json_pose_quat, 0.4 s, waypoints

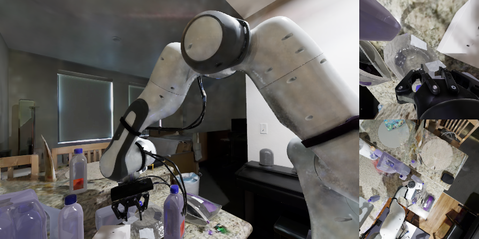R 560 127 22, -4 -11 -99, 38 92 -12, 46. Camera 30 398 406, 71 -71 1, -71 -71 -2
{"arm": {"position": [0.560, 0.127, 0.022], "rotation": [0.009, -0.192, -0.980, 0.059], "gripper": 0.046}}

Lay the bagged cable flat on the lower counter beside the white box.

{"arm": {"position": [0.560, 0.130, 0.078], "rotation": [0.010, -0.192, -0.980, 0.059]}}
